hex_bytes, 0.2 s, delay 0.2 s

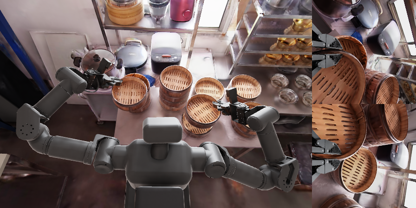R 368 963 568, -26 70 67, 93 0 36, 12. L -226 893 681, 49 71 50, 72 -1 -70, 14. Camera 1162, 0 86 50, 100 0 0

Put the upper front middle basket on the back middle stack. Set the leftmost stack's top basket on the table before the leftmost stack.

87693688F8157FA815FFF6E49576FE80D7FF7FCFFF
